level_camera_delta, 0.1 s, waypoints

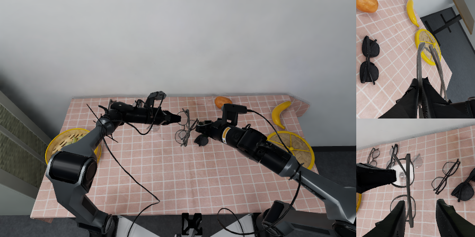R 87 623 391, -40 64 65, 90 41 15, 32. L -11 681 458, 89 42 17, 44 -73 -52, 4. Camera 923, -1 83 56, 100 1 0

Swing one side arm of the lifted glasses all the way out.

R468515506508506493501 L500493509477486491496
